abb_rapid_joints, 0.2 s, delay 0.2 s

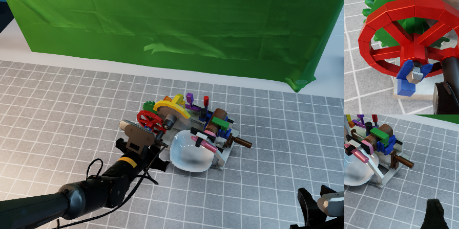R joints 14 45 -40 -2 32 3, 261 -229 236, 83 16 -53, 24 -97 8, 30. L joints -34 102 -45 -33 -25 22, 408 91 68, 81 -27 -52, -32 -95 -1, 17. Camera 93 -7 661, 57 9 -82, 16 -99 0
T_ROB_R: MoveAbsJ [14.4,44.7,-39.7,-2.4,32.2,3.3], vmax, fine, tool0;
T_ROB_R: g_MoveTo 29.8;
T_ROB_L: MoveAbsJ [-33.7,101.9,-44.8,-33.4,-25.3,22.1], vmax, fine, tool0;
T_ROB_L: g_MoveTo 17.0;

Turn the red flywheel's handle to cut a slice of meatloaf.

T_ROB_R: g_MoveTo 30.0;
T_ROB_L: MoveAbsJ [-33.4,98.5,-45.6,-36.6,-22.7,25.9], vmax, fine, tool0;
T_ROB_L: g_MoveTo 11.6;
